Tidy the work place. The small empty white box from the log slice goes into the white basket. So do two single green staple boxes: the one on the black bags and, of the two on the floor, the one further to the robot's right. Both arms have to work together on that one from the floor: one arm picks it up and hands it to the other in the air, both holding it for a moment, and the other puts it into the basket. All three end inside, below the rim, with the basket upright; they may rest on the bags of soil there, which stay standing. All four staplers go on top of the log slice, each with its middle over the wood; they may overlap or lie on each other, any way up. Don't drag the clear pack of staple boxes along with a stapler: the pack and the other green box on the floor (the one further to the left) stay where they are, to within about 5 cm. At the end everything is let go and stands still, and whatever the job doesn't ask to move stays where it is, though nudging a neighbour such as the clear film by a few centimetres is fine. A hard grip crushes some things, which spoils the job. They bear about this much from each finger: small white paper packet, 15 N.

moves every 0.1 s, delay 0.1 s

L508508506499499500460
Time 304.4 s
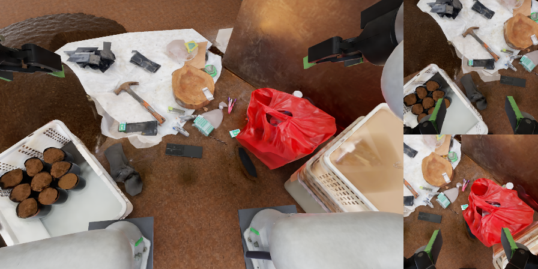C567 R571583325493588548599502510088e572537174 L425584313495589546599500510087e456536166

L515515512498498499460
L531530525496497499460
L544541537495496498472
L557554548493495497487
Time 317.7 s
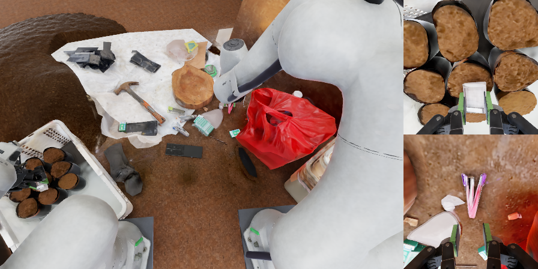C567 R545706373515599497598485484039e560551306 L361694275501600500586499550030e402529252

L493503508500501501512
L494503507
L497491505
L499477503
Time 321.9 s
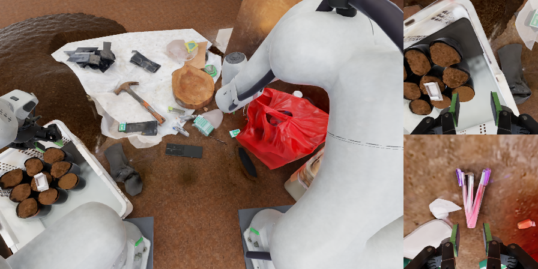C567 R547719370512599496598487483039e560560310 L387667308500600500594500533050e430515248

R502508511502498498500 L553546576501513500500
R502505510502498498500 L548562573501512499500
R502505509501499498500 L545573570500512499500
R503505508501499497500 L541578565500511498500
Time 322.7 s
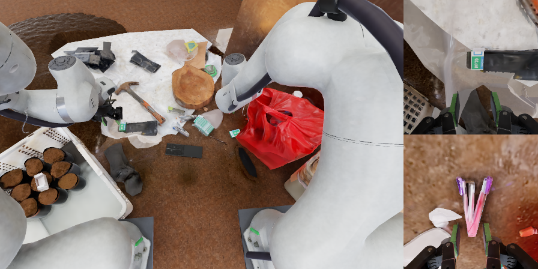C567 R547720372513599497598487484030e559562311 L416697341501600499600499510050e426535281

R501502501500500499478 L500518520
R502502499500500499480 L495505512
R502502499500500499480 L494499508
R501497499500500499480 L495498505
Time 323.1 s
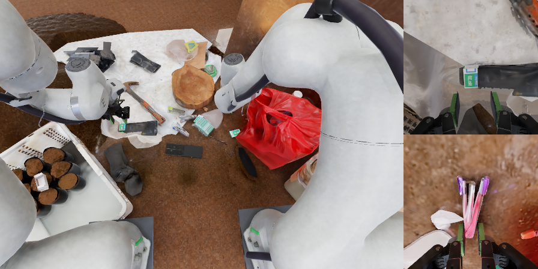C567 R547721373513599498598487484021e558562311 L418704346500600498600500507050e427543288

R500492499 L497498504
R495478498 L498499503
R491464498 L499499503
R488451497
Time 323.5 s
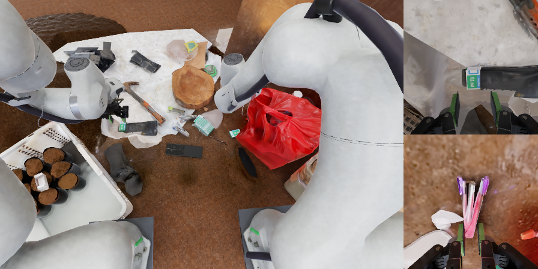C567 R547720373514599498598486485021e558561310 L417704347500600499600500507050e426543288

R486441494
R488450490
R493464485498503501490
R496478483498503501490
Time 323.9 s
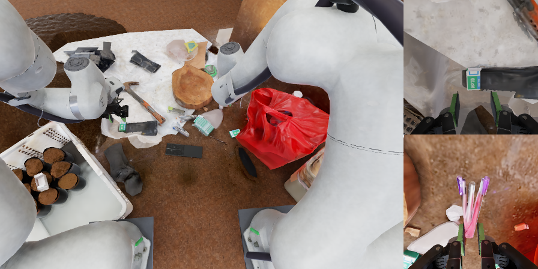C567 R544709376515599500598485486021e557555308 L417704347500600500600501507050e426543288

R498487483498503502490
R497491484498503502490
R497490486498503502490
R497489489499502502490
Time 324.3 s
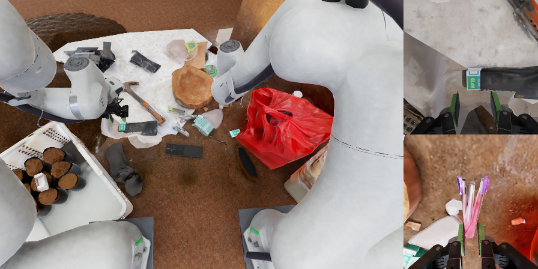C567 R544708374515599498598484485021e557552306 L417704347500600500600501507050e426543288

R497489493
R499492496
R500496498
hold
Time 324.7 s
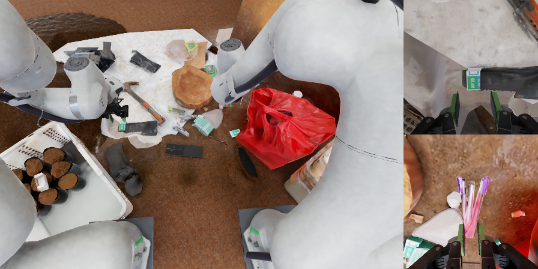C567 R543704372514599498598485484021e558550305 L417704347500600500600501507050e426543288

R501503501
R500504502
R499504502
R499504502
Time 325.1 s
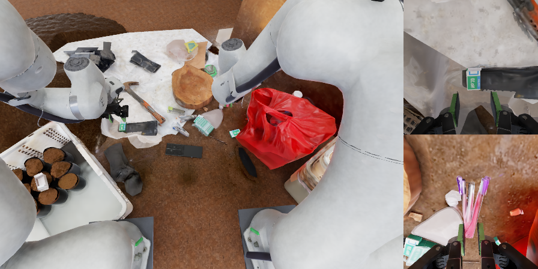C567 R543704371514599498598486484021e558549304 L417704347500600500600501507050e426543288

R499504502
R499504503
R499504503
R499503503
R499502504
R499501505
R499501505
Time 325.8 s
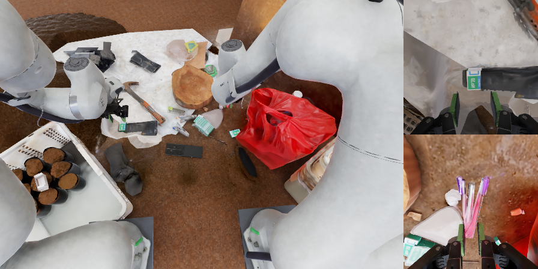C567 R543705371514599497598486484021e558550305 L417704347500600500600501507050e426543288

R499501503
hold
hold
hold
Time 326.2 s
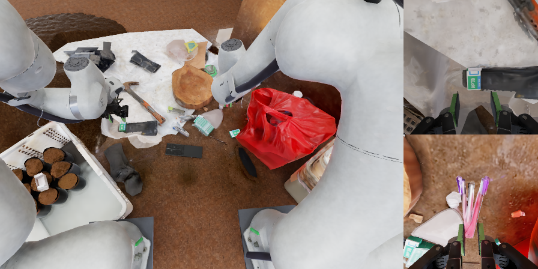C567 R543705372514599498598486484021e558550305 L417704347500600500600501507050e426543288

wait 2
R492489505501501501490 L501510500
R484479510503501501490 L500519501
R469467519506501502490 L500531501
R458457525508501503490 L499541502
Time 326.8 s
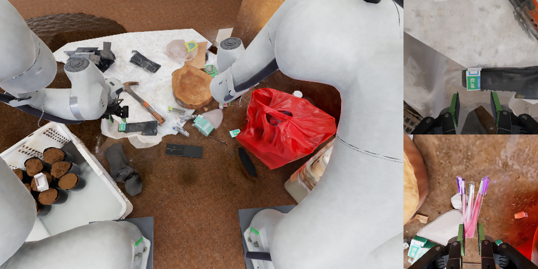C567 R540703374512599499598488484021e557550305 L417705347500600500600500507050e426544289

R450464528510502503490 L498542503
R447476528510503503490 L496540504
R452499525508503501490 L496530505
R457518523505503500490 L495521505
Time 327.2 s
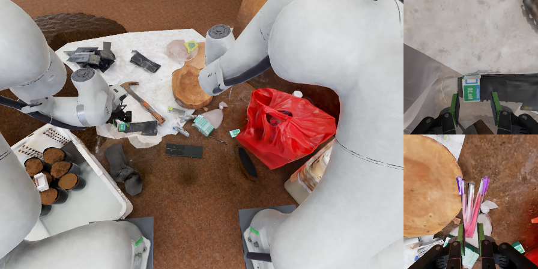C567 R525694383508599509598493484021e553548303 L418715346501600500600499508050e424551293

R469530521503503500490 L495511505
R479536520 L495506504
R490533517 L496503503
R498526514 L496503502
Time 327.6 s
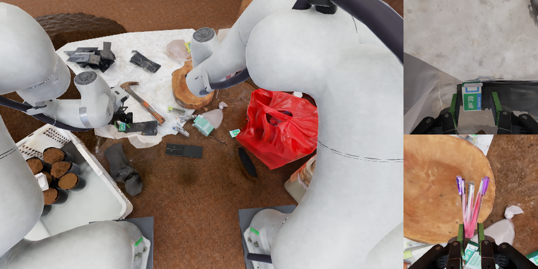C567 R513700387507599511598495483021e547555305 L418718347501600500600499508050e424555295

R501515511501502498520 L497503502
R502505508501502498520 L497503502
R502499506501502498520 L497503501
R503497503501502498511 L499503501
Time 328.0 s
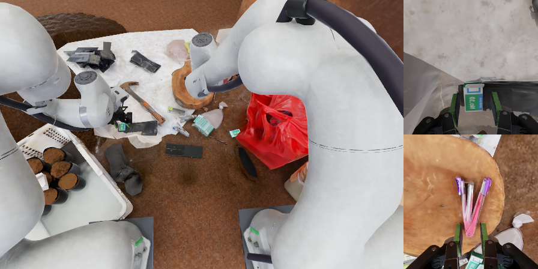C567 R513706389506599511598496483035e546561308 L417718347500600500600500507050e424555295

R503498501 L499503501
R504499500 L500502500
R503499499
R502499499
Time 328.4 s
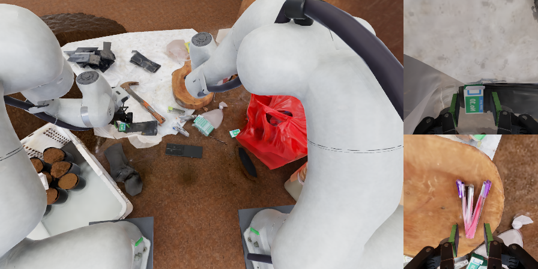C567 R513706390507599512598495482041e546561308 L417719347499600500600501507050e426556296

R502498499
R502498499
R502498499
R502498499 L500499500500500499460
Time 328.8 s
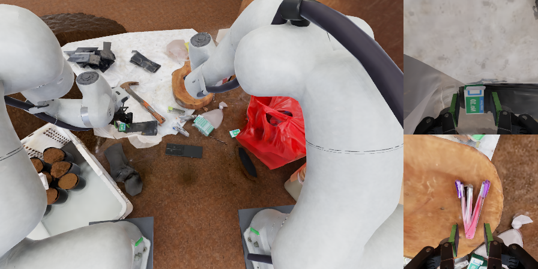C567 R513706390508599512598494481041e545561308 L417719347499600500600501507050e425556296

R501498499 L500499500500500499460
R500486497 L500499500500500499460
R499473495 L500499500500500499468
R501462487498496499500 L500499500500500499472
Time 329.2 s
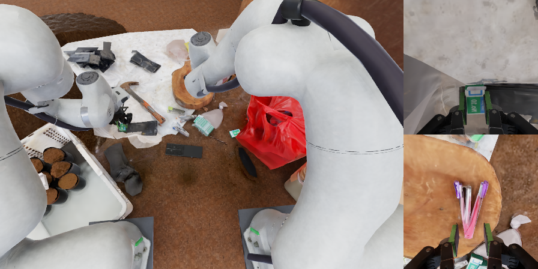C567 R513705391509599512598494481041e545560307 L417719347499600500600501507028e425556296

R503455477497492498500 L501499500500500499472
R507463468493481496500 L502495500500501499472
R511473463490473494500 L502490500
R515484461488467492506 L502476500
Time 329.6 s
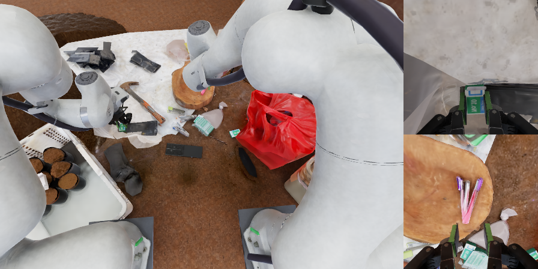C567 R514694388512599510599489489041e546552304 L417719347500600500600500508028e425555295

R518492461487464492506 L501462499
R521497460487462491505 L500449498
R524499457487461491500 L500442493
R526500455488461491500 L501452488
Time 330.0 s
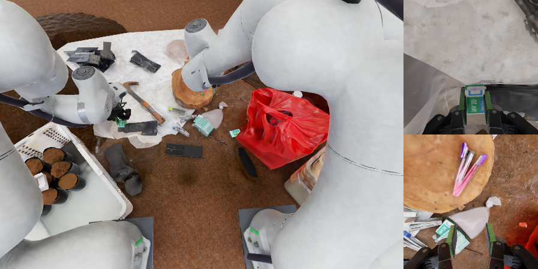C567 R519691377520598501595481524047e547547301 L417713351500600502600500508028e425552293

R526499452488461491500 L502466485
R524500455488461491500 L504480484
R522500458487460491500 L505490485
R520502462487460491500 L505494487
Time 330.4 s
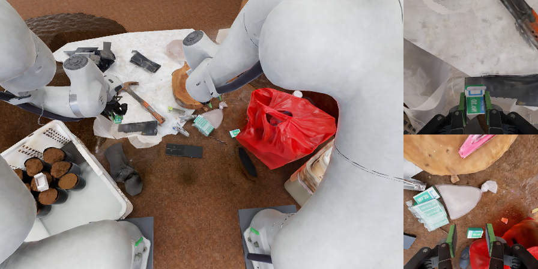C567 R526692365530595497577477559047e548543298 L416704350500600502600500508028e425544289

R519505464487460491500 L503494490
R518510465487460491500 L501493494
R517513465487460491500 L500493498
R517517465488460491500 L500495500
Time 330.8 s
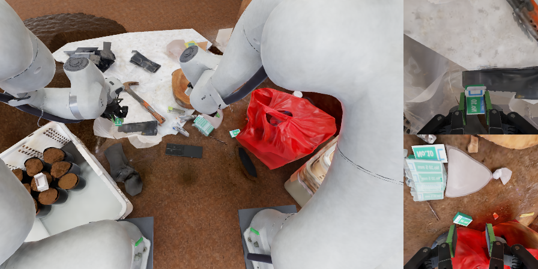C567 R533695355541591498547481586047e548542297 L417704347500600500600500506028e426543288

R517520465488460491500 L500498501
R517524466487461491500
R516529467487462492500 L501502501
R512528472488466493500 L500503501
